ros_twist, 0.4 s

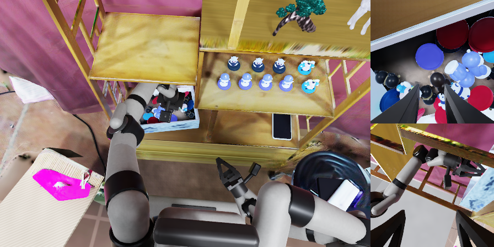R 263 -75 164, 73 62 31, 40 -2 -92, 58. L 506 118 75, -4 1 -100, 16 99 0, 28. Camera -28 40 1135, 41 1 -91, 6 -100 1

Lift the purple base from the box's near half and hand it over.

right_twist: {linear: {x: 0.000, y: 0.000, z: 0.000}, angular: {x: 0.00, y: 0.00, z: -0.01}}
right_gripper: {position: 0.057}
left_twist: {linear: {x: -0.016, y: 0.004, z: -0.075}, angular: {x: 0.01, y: -0.01, z: -0.21}}
left_gripper: {position: 0.028}
